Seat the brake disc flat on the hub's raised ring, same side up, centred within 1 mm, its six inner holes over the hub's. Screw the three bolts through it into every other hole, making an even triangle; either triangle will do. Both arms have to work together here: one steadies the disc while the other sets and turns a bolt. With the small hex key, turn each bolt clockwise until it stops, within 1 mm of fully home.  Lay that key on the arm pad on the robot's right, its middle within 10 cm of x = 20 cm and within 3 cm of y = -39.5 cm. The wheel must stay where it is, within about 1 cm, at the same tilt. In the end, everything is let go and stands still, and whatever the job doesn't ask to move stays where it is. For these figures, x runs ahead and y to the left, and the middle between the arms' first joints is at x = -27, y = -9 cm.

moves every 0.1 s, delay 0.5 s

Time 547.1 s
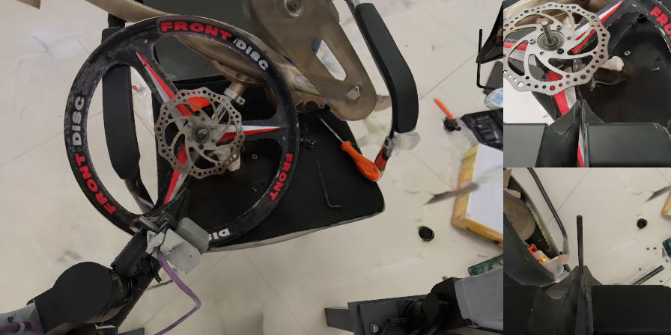C564 R594582345507587549599498488004 L479613297549504587573552457002

R471504516497488503497
R474504514498489503497
R476504513499491503497
R481502509499493503497
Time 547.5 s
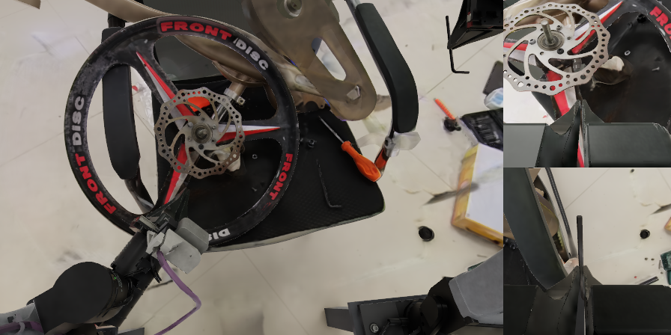C564 R583583352500589546600498503004 L479613297549504587573552457002

R483501508499494503497
R485501508499494503497
R484502508499494503497
R483503508499494503497
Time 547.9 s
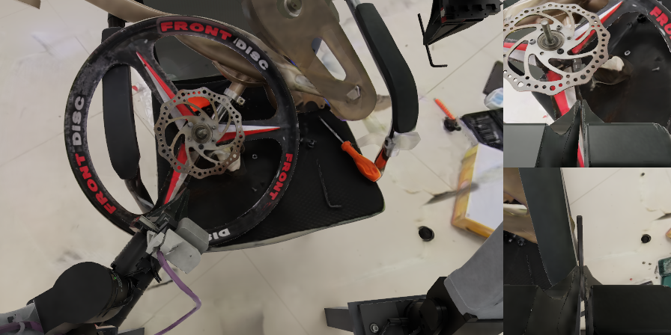C564 R577585355496590543599498513004 L479613297549504587573552457002

R483503508499494504497
R484502507499495504497
R487501506499496504497
R489501504500497504497
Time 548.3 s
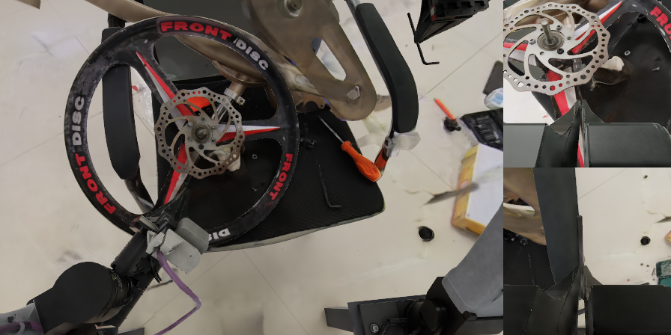C564 R575585357495591541599498517004 L479613297549504587573552457002

R490500504500497504497
R490501503500497503497
R490500503500497503497
R491501503500497503497
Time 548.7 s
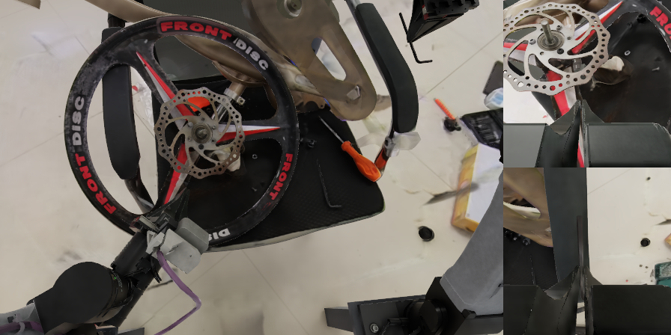C564 R572586358494592540598498520004 L479613297549504587573552457002

R492501503500498503497
R495501502
R497500501
hold
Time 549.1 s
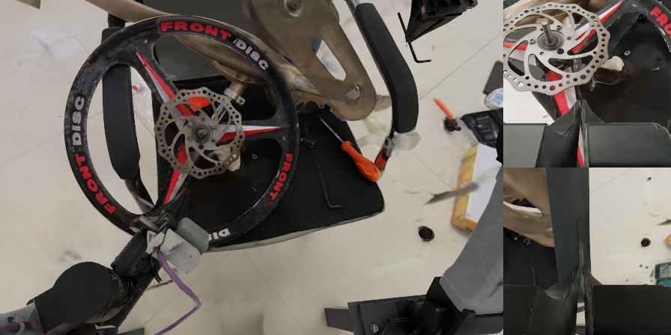C564 R572586358493592540598499520004 L479613297549504587573552457002

hold
hold
hold
R498503501499500500497
